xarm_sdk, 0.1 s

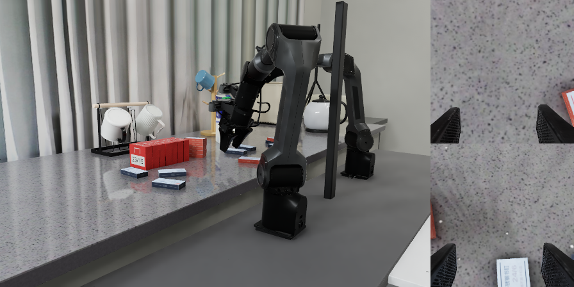R 388 -40 113, 62 5 -78, 9 -100 1, 59. L 255 131 72, 41 -4 -91, 1 -100 4, 60. Camera -344 999 261, 59 -79 -17, -80 -60 1
right.set_servo_cartesian([387.6, -40.2, 113.3, 179.3, -38.6, 5.8])
right.set_gripper_position(506)
left.set_servo_cartesian([255.1, 130.8, 72.3, 177.2, -23.9, 1.7])
left.set_gripper_position(510)

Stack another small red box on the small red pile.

right.set_servo_cartesian([361.1, -125.4, 99.5, 178.7, -39.1, -3.9])
right.set_gripper_position(512)
left.set_servo_cartesian([235.1, 73.6, 66.2, 182.9, -29.2, 4.6])
left.set_gripper_position(512)
